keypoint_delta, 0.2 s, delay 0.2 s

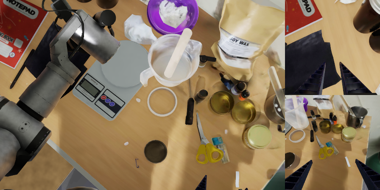R 207 908 -36, 22 60 77, 95 3 -30, 103. L -193 999 399, -30 86 41, 79 -1 61, 35. Camera 1040, 0 98 21, 100 0 0

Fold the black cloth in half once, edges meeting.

L501503504491500496500499499
